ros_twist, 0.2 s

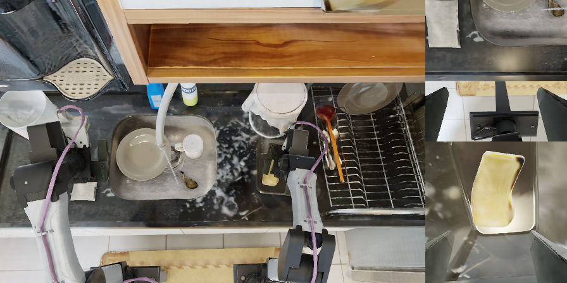R 325 -266 261, 36 2 -93, -25 -96 -12, 73. L 276 267 488, 48 -2 -88, -1 -100 2, 87. Camera 35 -47 1291, 36 -1 -93, -2 -100 0

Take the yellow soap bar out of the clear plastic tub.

right_twist: {linear: {x: 0.018, y: 0.002, z: -0.054}, angular: {x: -0.01, y: 0.02, z: 0.01}}
right_gripper: {position: 0.073}
left_twist: {linear: {x: 0.000, y: 0.000, z: 0.000}, angular: {x: 0.00, y: 0.00, z: 0.00}}
left_gripper: {position: 0.087}
